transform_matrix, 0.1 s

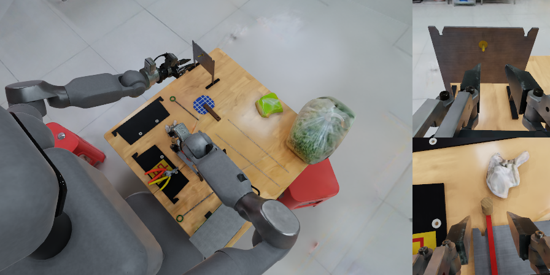R 350 209 73, 1 53 -85, 100 -3 -1, 42. L 633 420 180, 95 -6 -31, -6 -100 0, 27. Camera 171 -177 1111, 26 28 -93, 73 -68 0
right matrix: 0.024 1.000 0.009 0.350 0.847 -0.025 0.531 0.209 0.531 -0.005 -0.847 0.073; gripper: 0.042
left matrix: 0.309 -0.061 0.949 0.633 -0.020 -0.998 -0.058 0.420 0.951 -0.001 -0.309 0.180; gripper: 0.027

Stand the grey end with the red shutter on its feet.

right matrix: 0.025 1.000 0.009 0.350 0.848 -0.026 0.529 0.209 0.529 -0.006 -0.849 0.073
left matrix: 0.296 -0.054 0.954 0.642 -0.011 -0.999 -0.053 0.427 0.955 0.005 -0.297 0.183; gripper: 0.029
